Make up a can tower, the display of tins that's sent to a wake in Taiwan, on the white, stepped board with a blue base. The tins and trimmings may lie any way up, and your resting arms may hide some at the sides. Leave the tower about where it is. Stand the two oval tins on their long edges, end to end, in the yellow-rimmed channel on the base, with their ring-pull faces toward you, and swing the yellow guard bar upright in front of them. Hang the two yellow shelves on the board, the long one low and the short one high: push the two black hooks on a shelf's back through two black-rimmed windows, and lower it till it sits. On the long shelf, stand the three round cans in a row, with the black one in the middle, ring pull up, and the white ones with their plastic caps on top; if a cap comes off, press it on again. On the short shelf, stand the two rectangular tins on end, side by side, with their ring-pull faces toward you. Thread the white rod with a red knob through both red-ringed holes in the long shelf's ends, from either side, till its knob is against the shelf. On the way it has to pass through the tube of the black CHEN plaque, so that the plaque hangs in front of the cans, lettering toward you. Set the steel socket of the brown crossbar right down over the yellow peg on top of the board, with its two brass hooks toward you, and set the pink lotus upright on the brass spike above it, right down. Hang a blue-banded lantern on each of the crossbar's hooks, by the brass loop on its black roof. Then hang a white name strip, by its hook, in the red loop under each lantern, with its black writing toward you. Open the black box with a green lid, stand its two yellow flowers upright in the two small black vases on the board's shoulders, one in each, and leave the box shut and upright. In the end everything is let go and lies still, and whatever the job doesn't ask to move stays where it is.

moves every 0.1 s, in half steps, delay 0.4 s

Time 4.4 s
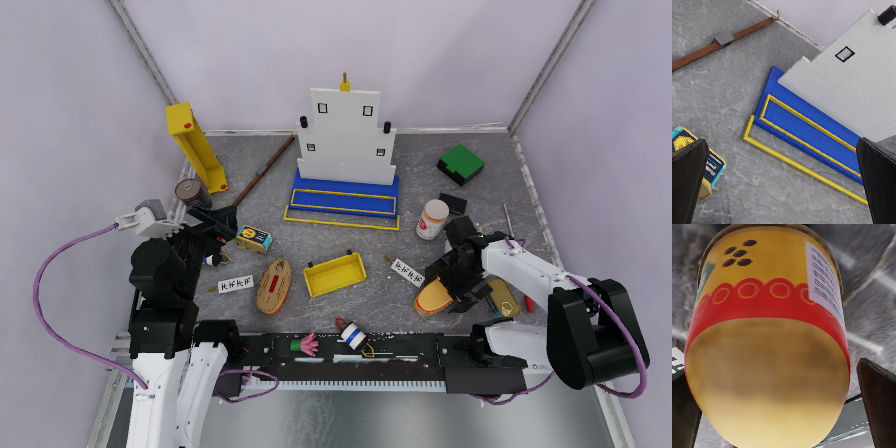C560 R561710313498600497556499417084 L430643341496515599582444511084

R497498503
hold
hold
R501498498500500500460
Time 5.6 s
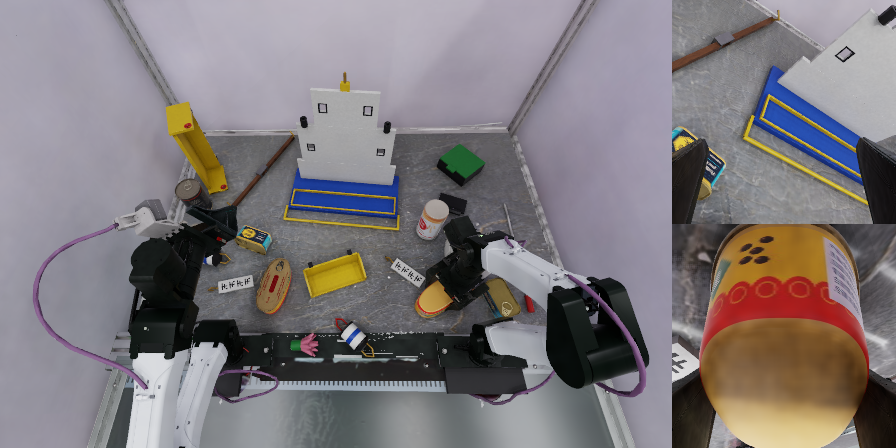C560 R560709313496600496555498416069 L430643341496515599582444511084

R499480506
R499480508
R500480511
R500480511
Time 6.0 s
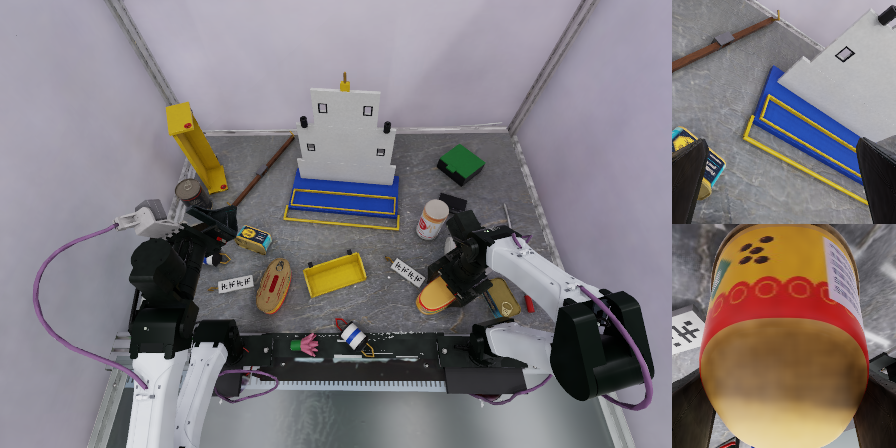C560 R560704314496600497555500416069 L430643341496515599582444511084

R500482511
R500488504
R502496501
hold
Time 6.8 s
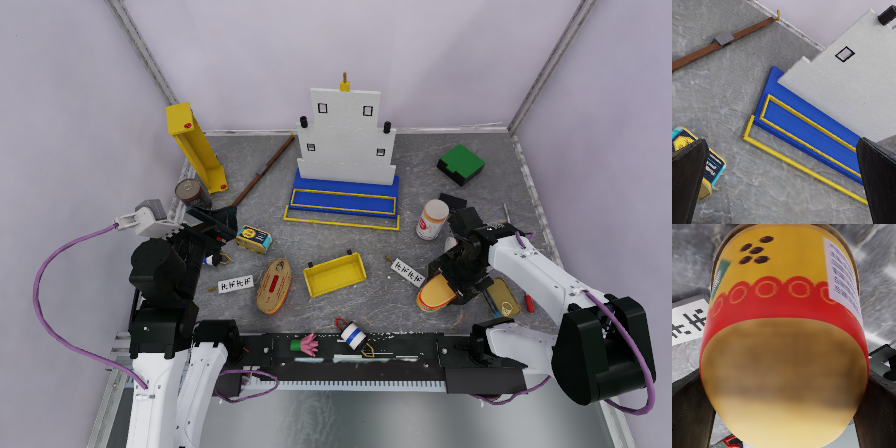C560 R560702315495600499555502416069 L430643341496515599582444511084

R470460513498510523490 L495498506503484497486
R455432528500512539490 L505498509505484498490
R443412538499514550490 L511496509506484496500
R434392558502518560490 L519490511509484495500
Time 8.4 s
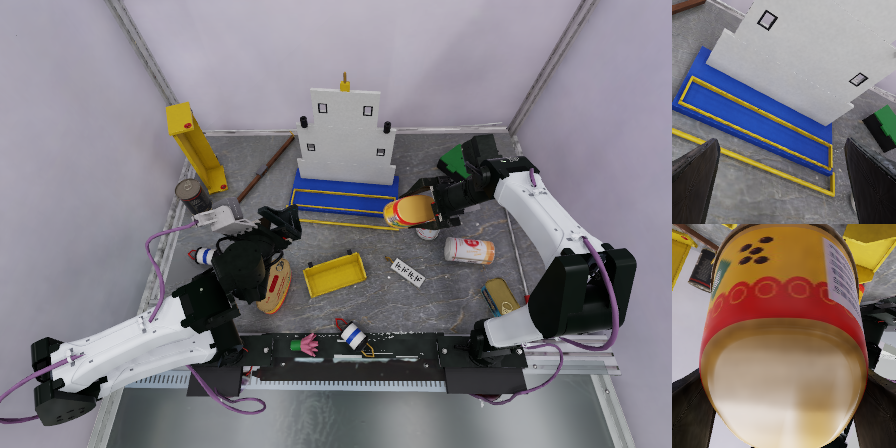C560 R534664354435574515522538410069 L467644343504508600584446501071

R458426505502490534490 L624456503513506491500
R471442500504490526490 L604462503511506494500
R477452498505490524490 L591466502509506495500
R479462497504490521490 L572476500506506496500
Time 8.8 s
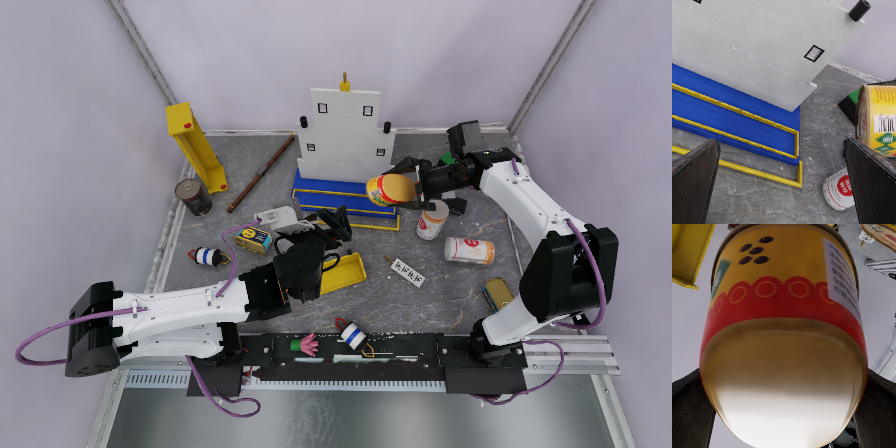C560 R522655362421559516512540409069 L492645344509504600586450494071

R480468495502490521490 L559484500503506497500
R482468496504492520490 L538484499503506499500
R482468496504492520490 L521482498
R484468497505492518490 L512478497
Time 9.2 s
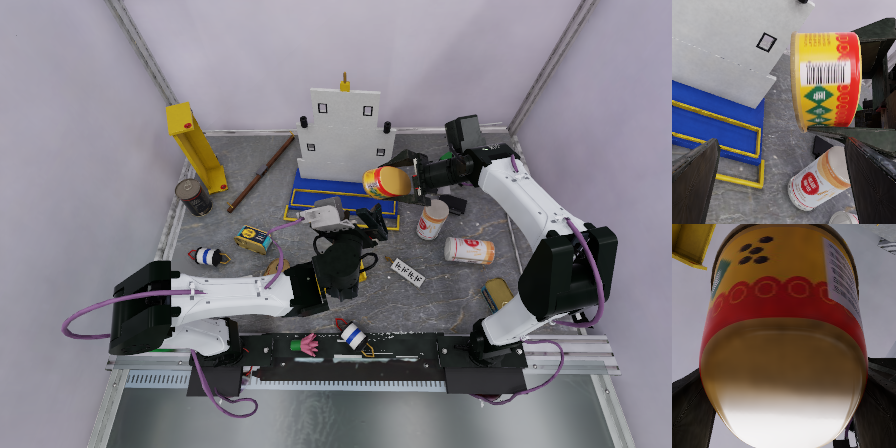C560 R520651363418556516510541409069 L509644345512500599586450489071

R486474496504492515490 L511476496502504496500
R491482496502494510490 L511476496502504496500
R495490498502496505490 L511476496502504496500
R498496499 L511482496
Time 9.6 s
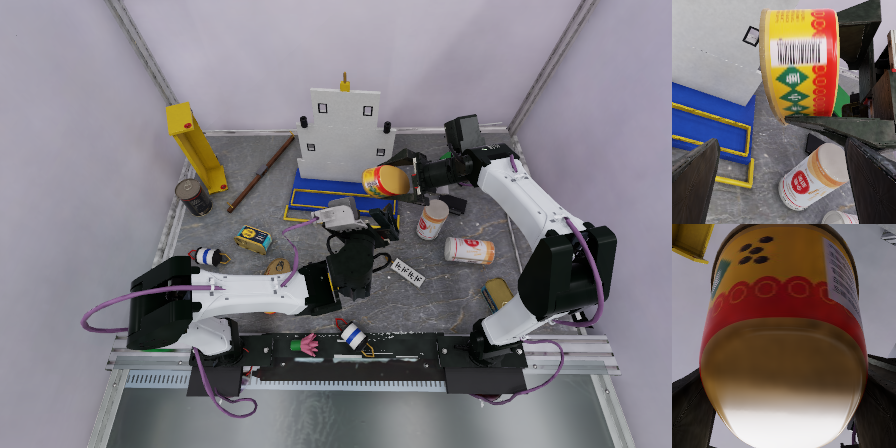C560 R519650363416553515510541409069 L513645345513500599587451489071

L506490496
L503496497
hold
hold
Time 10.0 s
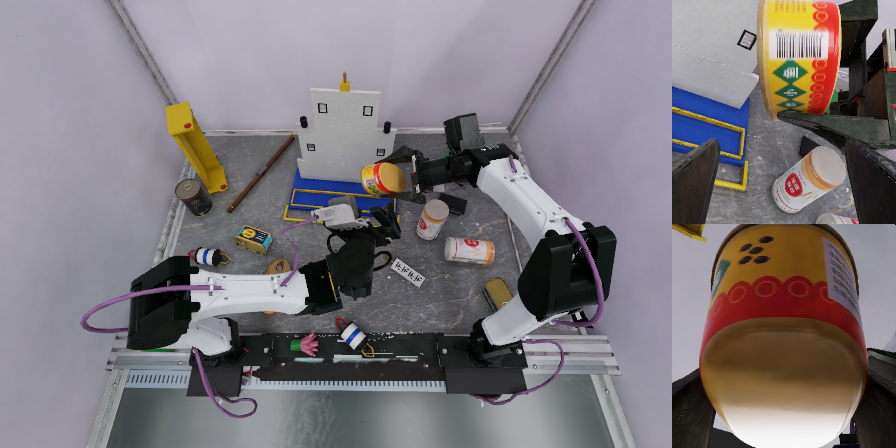C560 R518647362413548513510543410069 L514643345513499599586450488071

hold
hold
hold
hold
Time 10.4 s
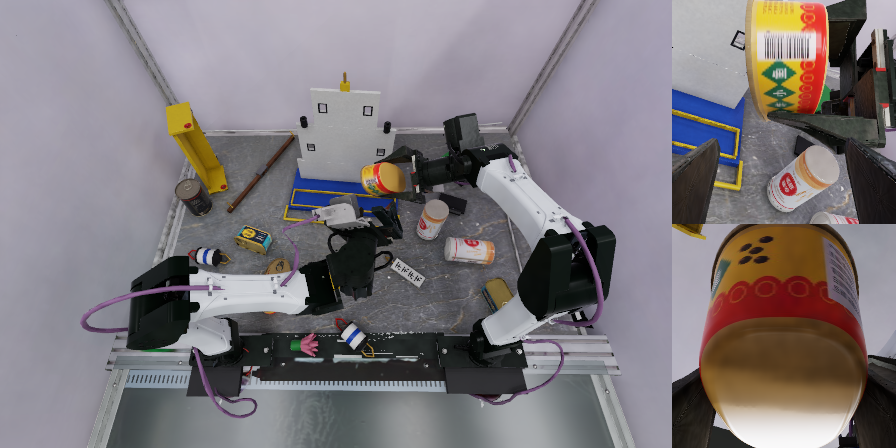C560 R518647362413548513510543410069 L515642345515499599585450487071

R503504499
hold
R503504499 L510498522500502500508
R503504499 L521498542502504501508
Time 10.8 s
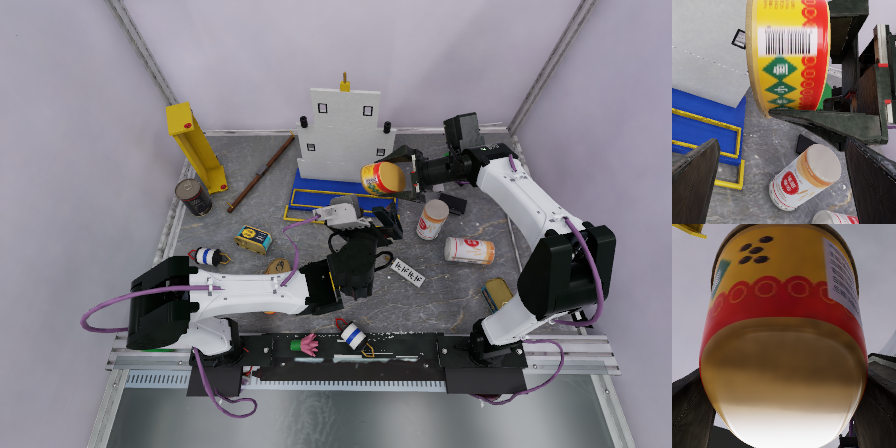C560 R518646363413548513510543410069 L515643345515499599586450487071

L525504562500504500506
L522520578
L517528580496502505500
L514526576
L505514566498498499500
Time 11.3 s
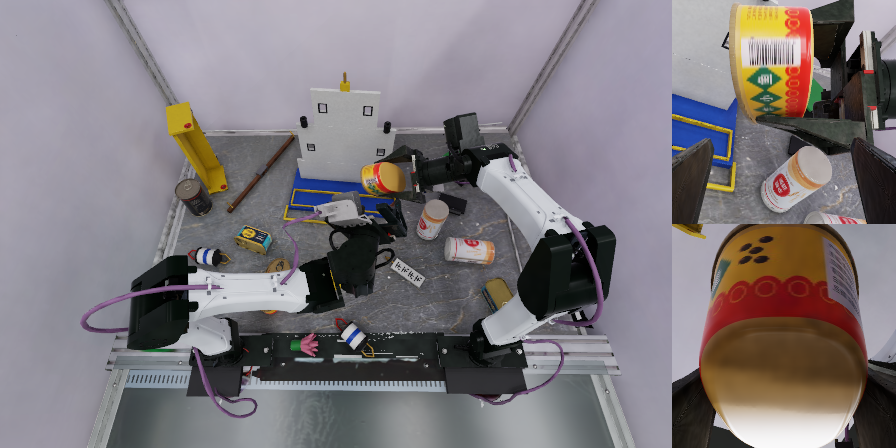C560 R518647362413548513510543410069 L517640346517498599585449485078

L501506557501492498500
L498512539501492498500
L499512526501494498500
L496512518
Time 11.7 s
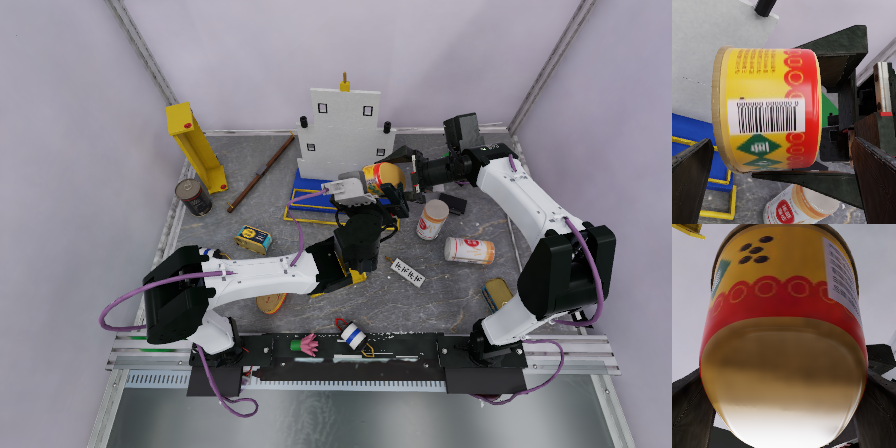C560 R518647362413548513510543410069 L518641357517499599586451485078

L495510515
L495510515
L494510517
L495510515
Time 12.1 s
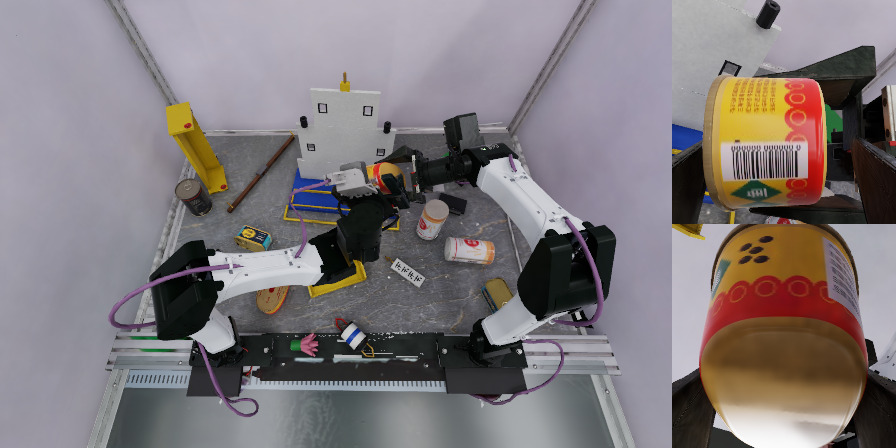C560 R518647362413548513510543410069 L519641361515499599586451486078

L498508510
L499504502
hold
L500502500500500500460
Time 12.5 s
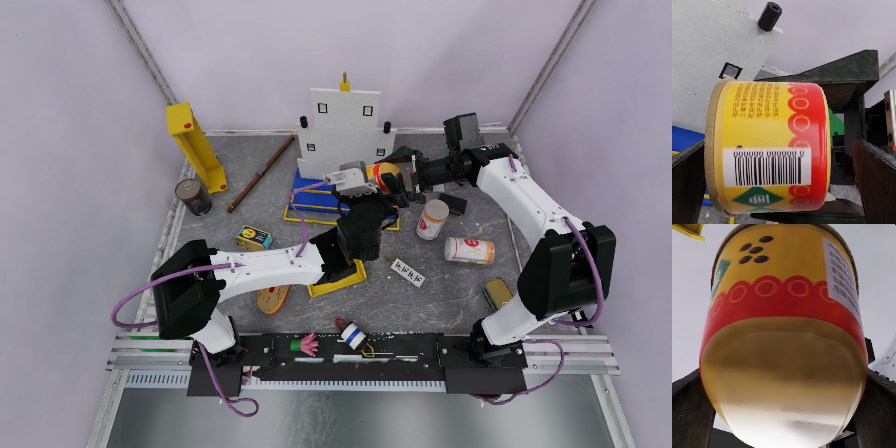C560 R518647362413548513510543410069 L519641362514498599586450487078

L498502499499500502460
L498504499499500502460
L498504499497500501460
L498504499497500501460
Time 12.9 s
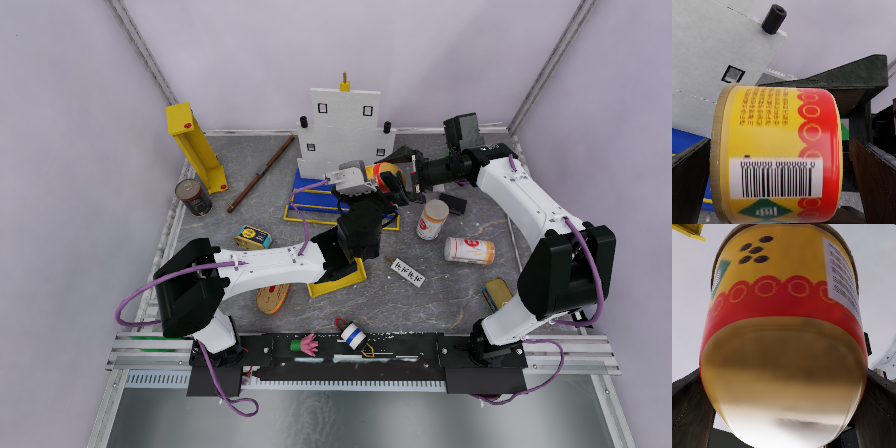C560 R518647362413548513510543410069 L518642363513498599585450487073

L498504499497500501460
L498504499
L498504499
hold
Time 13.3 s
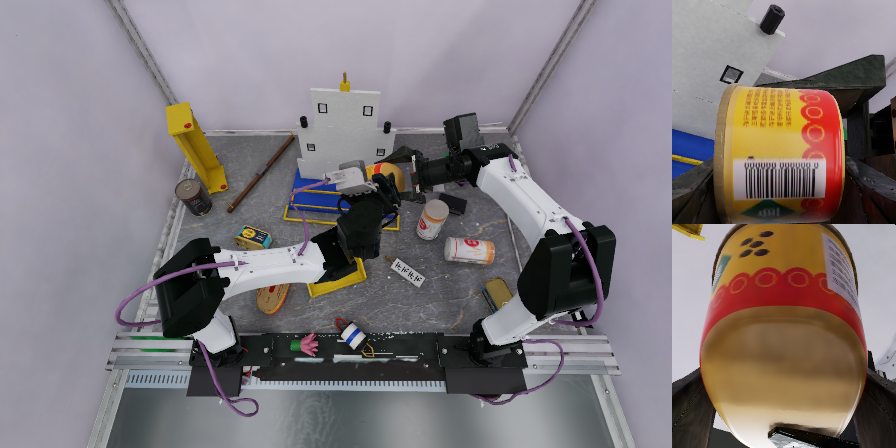C560 R518647362413548513510543410069 L519642363514498599585450487044

hold
hold
hold
R497496501
R497496501
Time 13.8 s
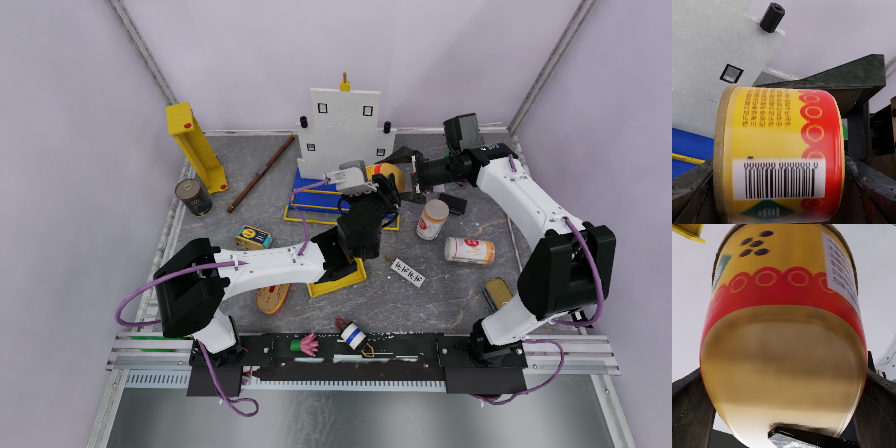C560 R518647362414549513510542410069 L519642363514498599585450487043

R497496501
R499496502
R499496502
R499496502
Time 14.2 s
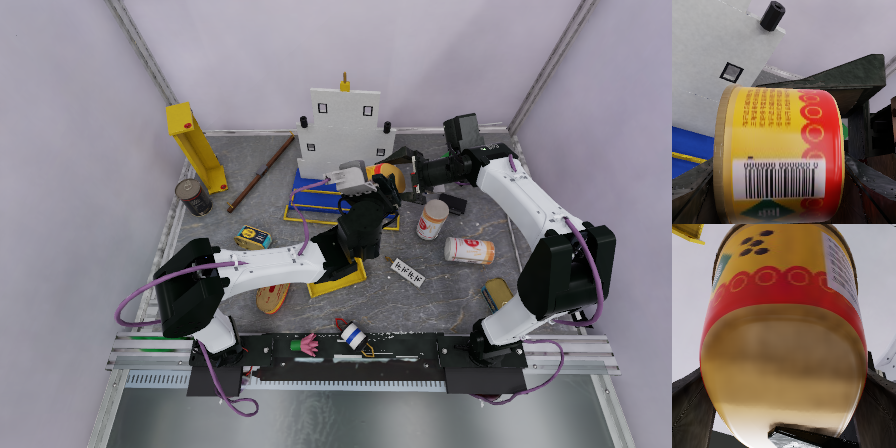C560 R518647362414549513510542410069 L519642363514499599585450487043

R499496502
R499496502501500503515
R499496502501500503515
R497496501501500503514
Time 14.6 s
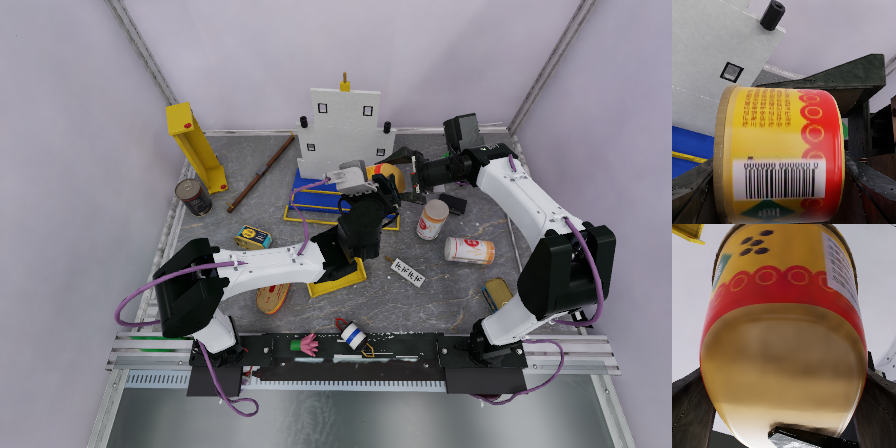C560 R518647362414549513510542410069 L519642363514499599585450487043

R501504498 L503488499505500494490
R502508496495502498500 L505482498506500492490
R503508497495502498500 L505482498506500492490
R502510495495502498500 L505484498506500492490
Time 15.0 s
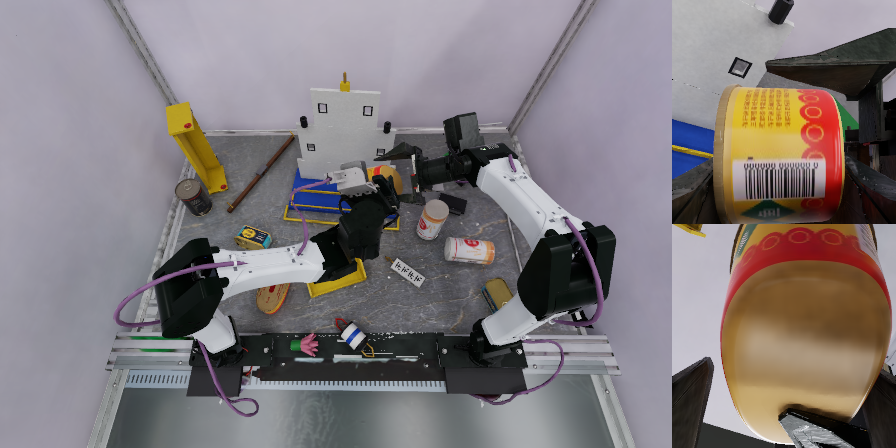C560 R517646363413547513510545411082 L518644363513501599587453489043

R502510495495502496500 L505484498504502491490
R502510495495502496500 L505486498504502491490
R503512497495500496500 L504488500503502493490
R503514497494502495500 L504492500
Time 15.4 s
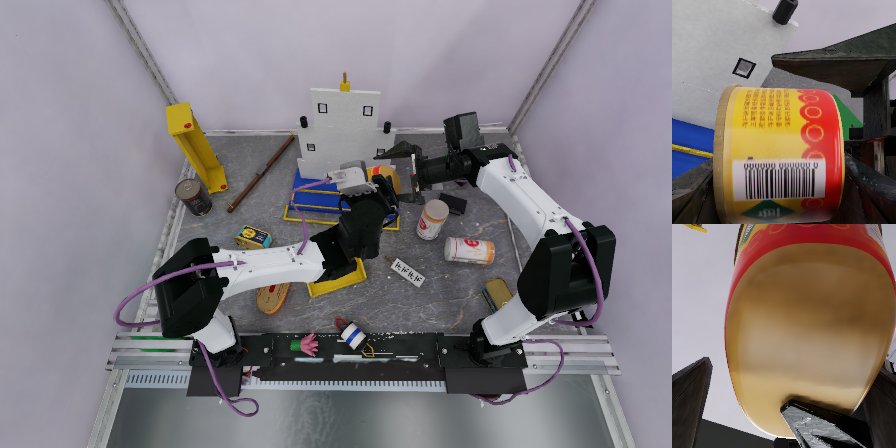C560 R517646363412546514510545411083 L518644363513501599588453489043

R503514497495500496500 L503494499
R501512498
R502512501
R501510503
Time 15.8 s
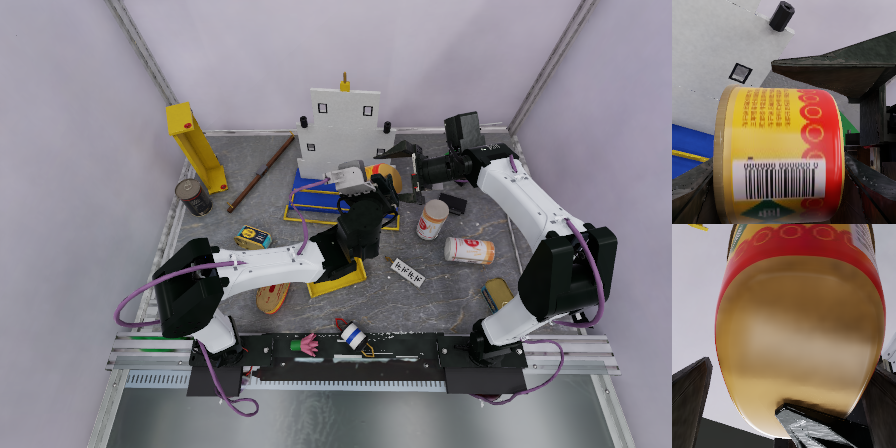C560 R517645363412546514510545411083 L518643364513499599586451489043

R501508503
R501506503
R499506502
R498504504
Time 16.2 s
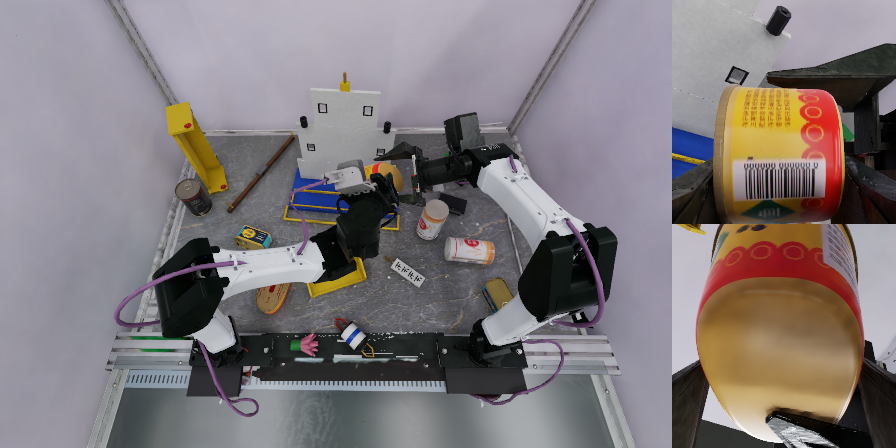C560 R518646362413547513510543410083 L518642364513499599586450488043

R499504502
R500504504
R500504504
R499502502
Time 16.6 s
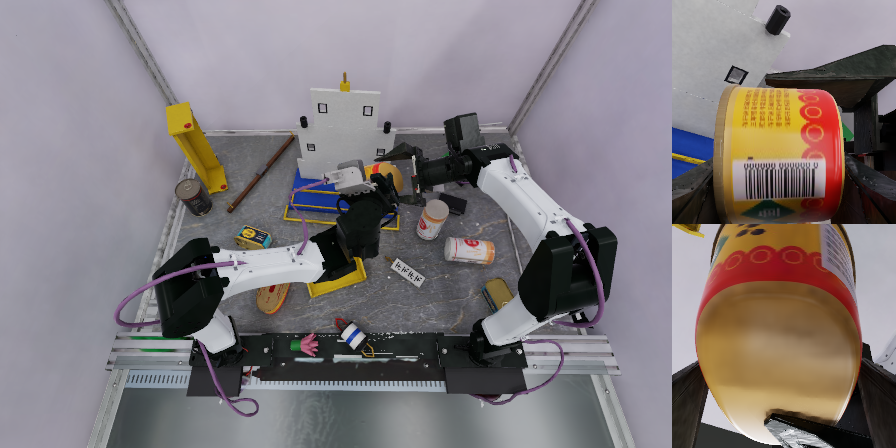C560 R518646362413548513511544411083 L518642364513499599586450488043

hold
hold
hold
R517486488499498502500
R536472474499494502500
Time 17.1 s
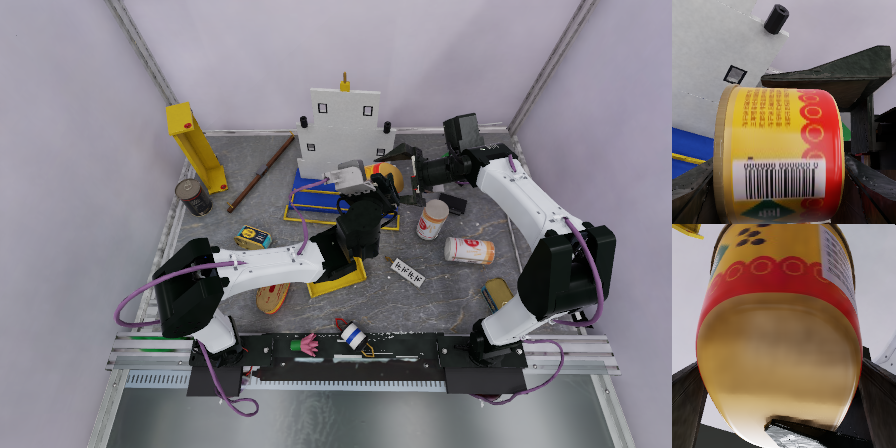C560 R518647362413548513511543410083 L518642364513498599586450488043

R555462474502496501500
R568448480506498501500
R571448499533508486500 L497502501
R568458511557518471500 L497506501497498501490
R564460505571522464500 L491512505489496495490
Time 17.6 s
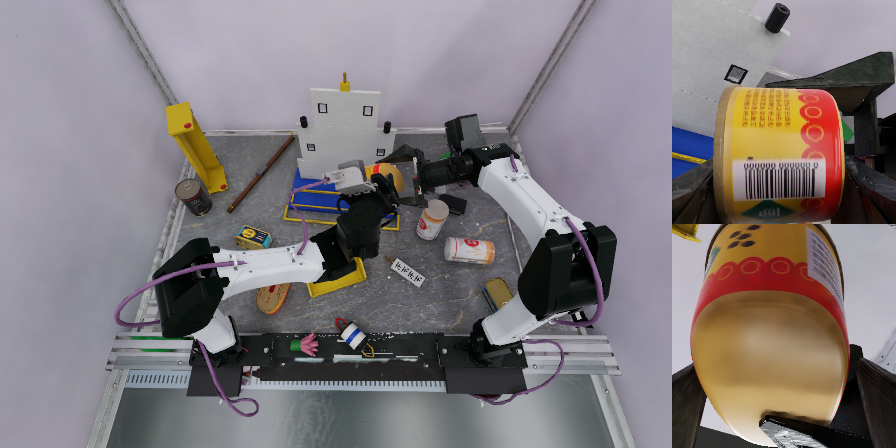C560 R520648361414549512512542410083 L518642363514499599586450488043

R562460499577524460500 L485516509483494490490
R562466499577526460500 L479520513474494484490
R562476504575528459500 L474514515471492481490
R560484503573528460500 L463504523468488474490
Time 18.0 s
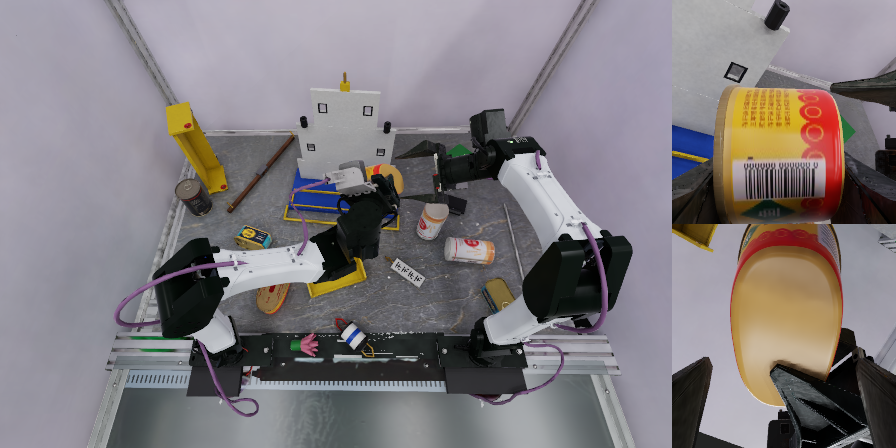C560 R530645362419554522510551414083 L518643363514500599586451488043

R558482502574530461500 L456494524466486469490
R556478501577528460500 L452496524462484468490
R555476500579528461500 L447502525460482467490
R553474500579528461500 L445512526453482468490
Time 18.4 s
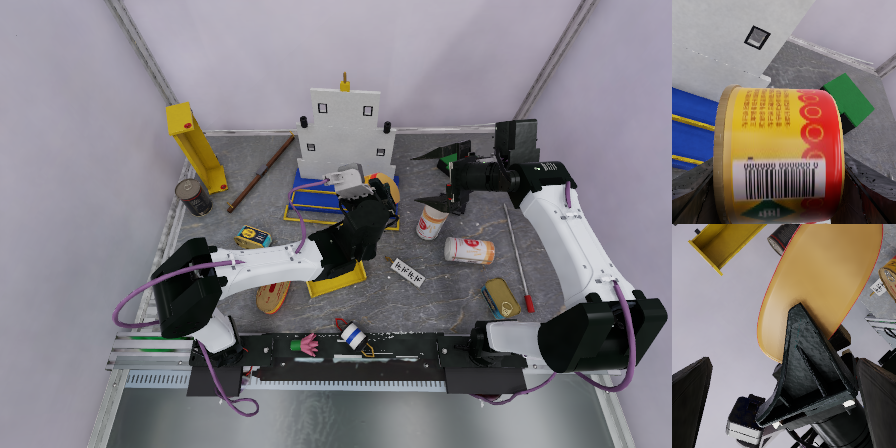C560 R538642358432556548514574434083 L517652363513513598586450495043

R554476498579530461500 L442520527448482465490
R553474495577530460500 L436526530439480464490
R552470493579530461500 L433528531436478462490
R552468491579530461500 L432526533434478462490
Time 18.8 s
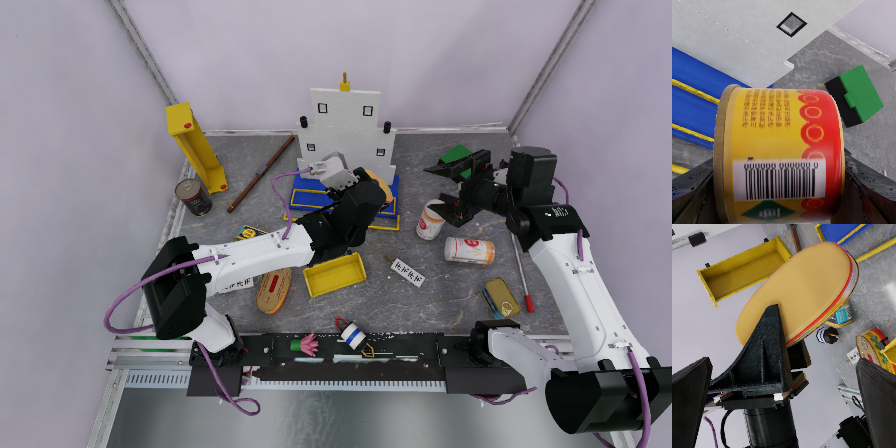C560 R546643355449549571522587456083 L510655367510530595580441510043

R551468488579530461500 L438532531433480463490
R548466486574530463500 L441542528430482464490
R546464486570528466500 L442550527428484465490
R541462486563524471500 L444550521426484465490
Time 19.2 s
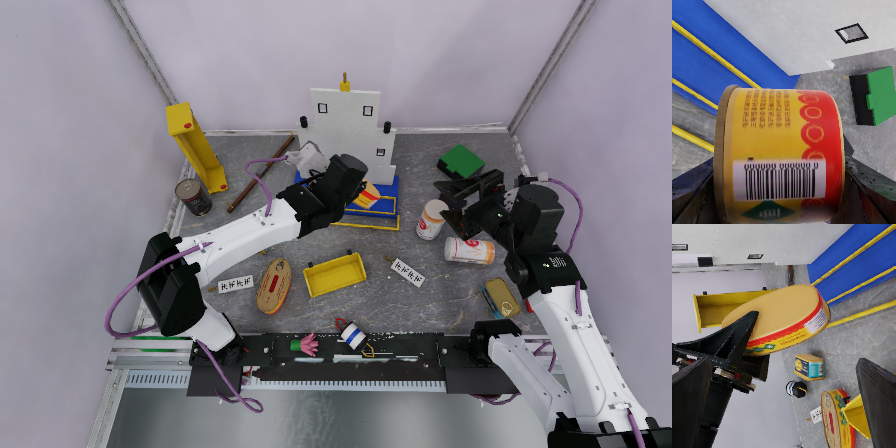C560 R552646350465532588535592481083 L500659372508554584569436535043

R538468489555522476500 L447544520428482465490
R527470488542516484500 L451542515428482465490
R516472490533508491500 L456542511426482465490
R510470493524506495500 L461544504424482464490
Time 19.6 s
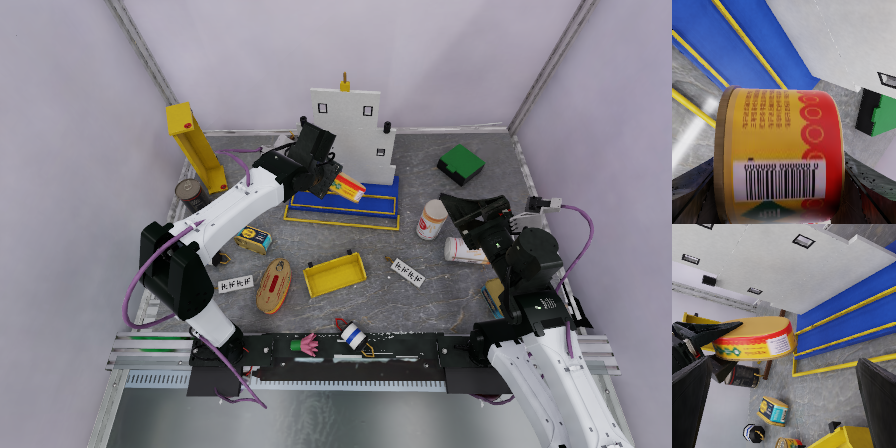C560 R557648346477509597550586504083 L489664379511576564554441561043

R508472497518504499500 L463546499422482463490
R505470498515504500500 L469548491422482463490
R505472498514504502500 L476548485423482461490
R505472498514504502500 L484546482425482462490
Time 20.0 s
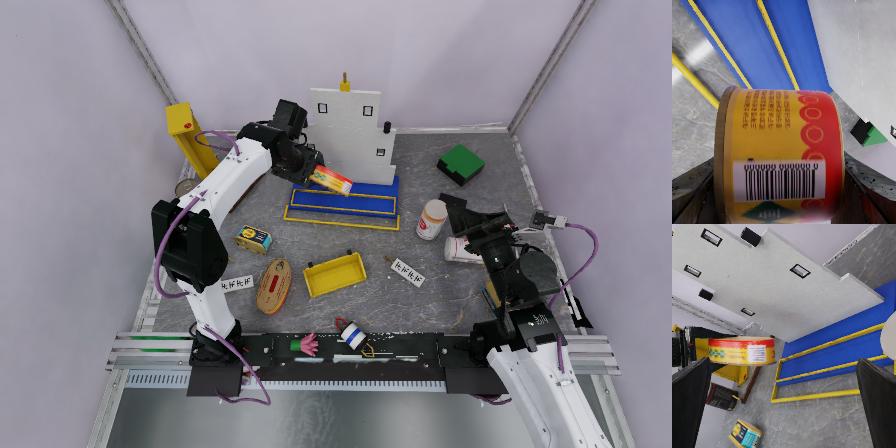C560 R561649344482496598558580514083 L480670385519590539538456582043

R505474498513502501500 L492544479425482462490
R503476499511502500500 L499542482432482465490
R503482499508502501500 L503540484440484468490
R503490499 L505538489452486474490
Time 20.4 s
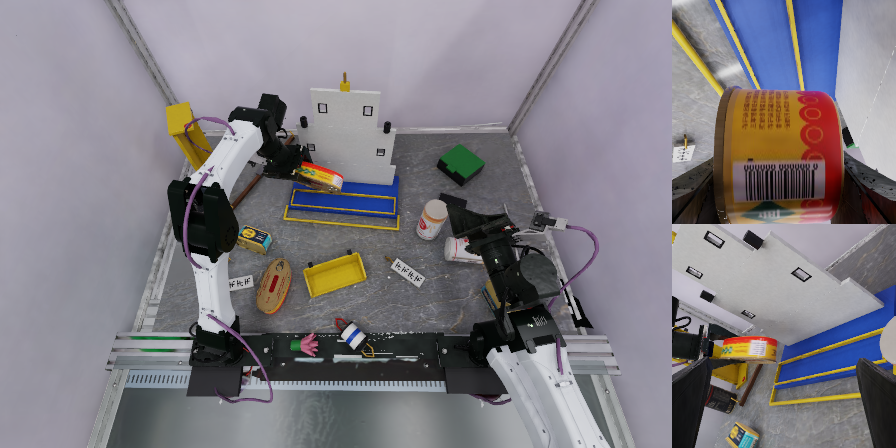C560 R561648344483494598559580515083 L473678390530594514524478595043

R500494500 L507536494462486478490
L506538492475492487490
R499506502 L505540489484496493490
R499506502 L504526486487498494490
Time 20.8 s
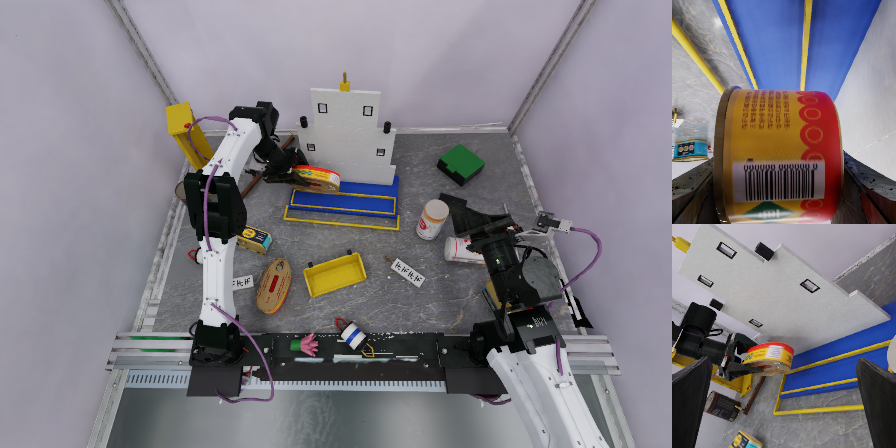C560 R561646344484489598559579518083 L472688394541591496516497599043

R499506502 L503518484487498494490
R499506502 L504508482487498494490
R499506502 L504506477485498495490
R499506502 L503506475483498494490
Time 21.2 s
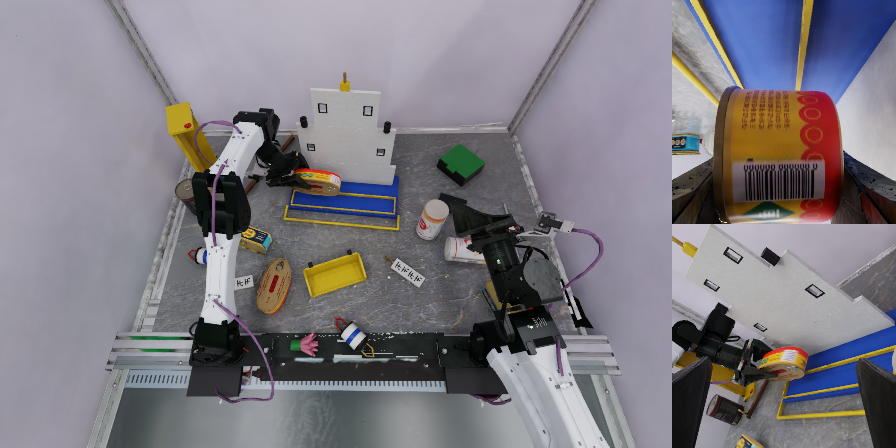C560 R561644344484487598558579520083 L472694396544590492514502599043

R500506500 L501504474483498494490
R500506500 L503504475483498494490
R500506500 L502504477485498495490
R500504500 L502504481486498496490
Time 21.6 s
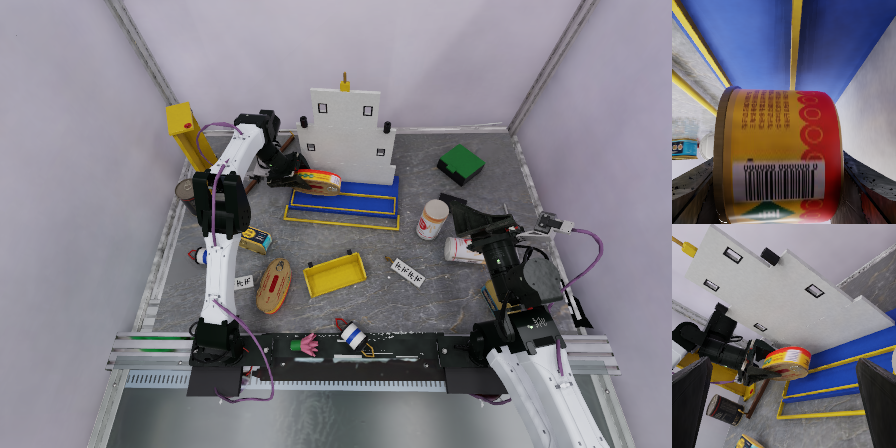C560 R561644344484487598558579520083 L472695397544590494514500599043

L499504487490498498490
L499504493494498499490
L496504498
L497502501
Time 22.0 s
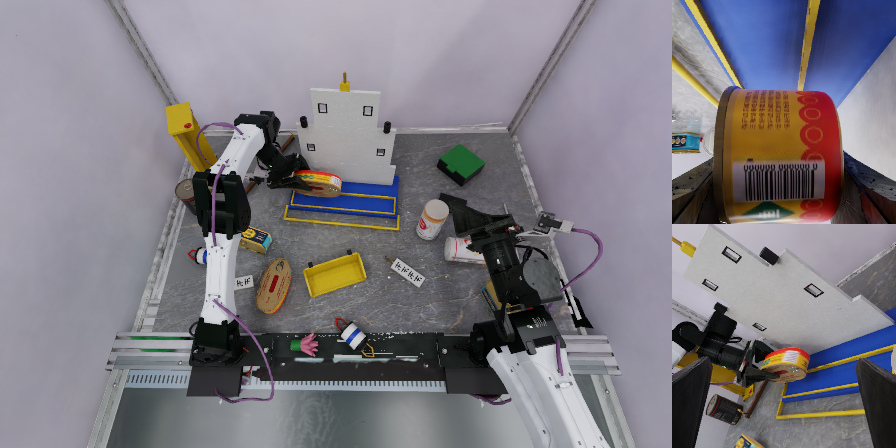C560 R561645344484488598558579519083 L473695395545589491514503599043

hold
hold
hold
hold
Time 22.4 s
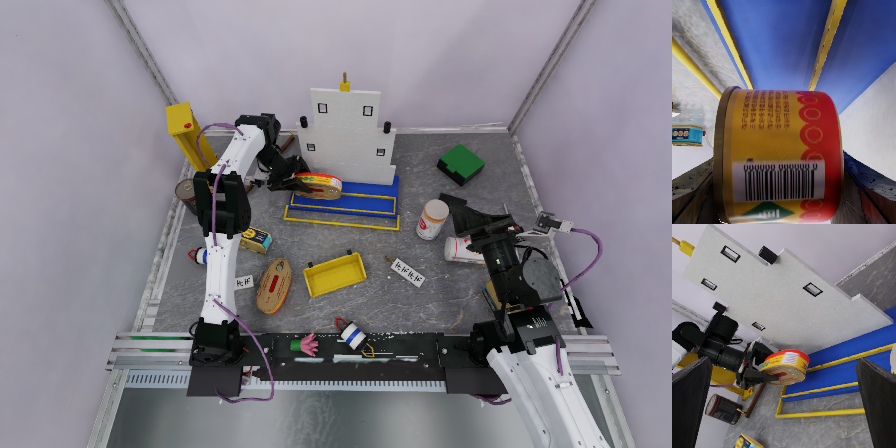C560 R561645344484488598558579519083 L473695393546588488513507599043

hold
L504508506504500495490
L509518509506500492490
L509526504504500491490
L509522500503500493490
L506508505505500494490
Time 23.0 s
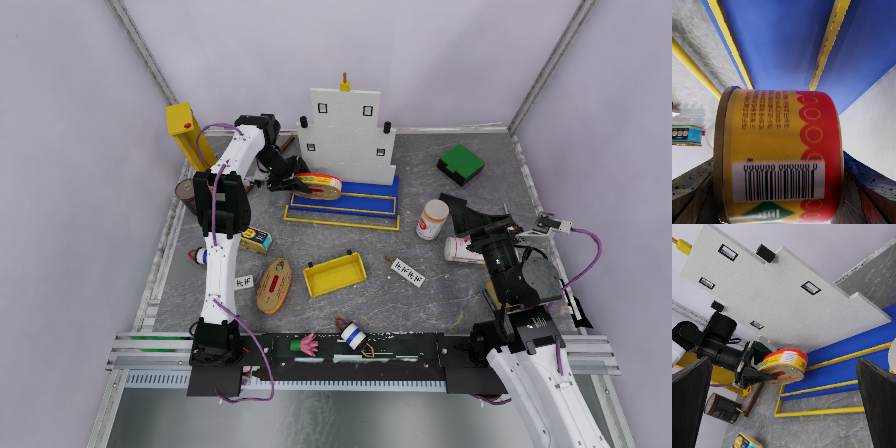C560 R561646344484489598558579518083 L473696393546588487513508599043

L505496509506500496490
L505484513511500496490
L505484513508500497490
L504484511508500497490
